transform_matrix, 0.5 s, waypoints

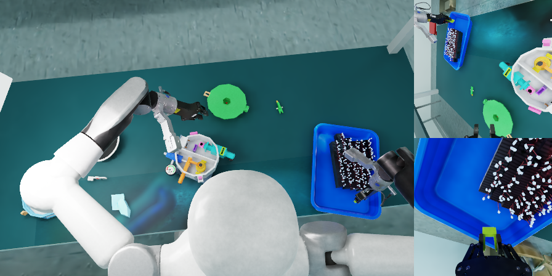R 166 -525 90, -19 0 -98, 35 -94 -6, 24. L 471 40 281, 5 -69 -72, -11 71 -70, 21. Camera 8 51 1260, 36 -2 -93, -9 -100 -1
right matrix: 0.918 0.347 -0.190 0.166 0.352 -0.936 -0.005 -0.525 -0.180 -0.063 -0.982 0.090; gripper: 0.024
left matrix: -0.993 -0.110 0.050 0.471 -0.114 0.710 -0.695 0.040 0.041 -0.695 -0.718 0.281; gripper: 0.021

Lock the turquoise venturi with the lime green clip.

right matrix: 0.845 0.528 0.077 0.203 0.461 -0.794 0.396 -0.397 0.270 -0.299 -0.915 0.117; gripper: 0.000
left matrix: -0.987 -0.061 -0.146 0.326 0.099 0.480 -0.872 0.053 0.123 -0.875 -0.468 0.234
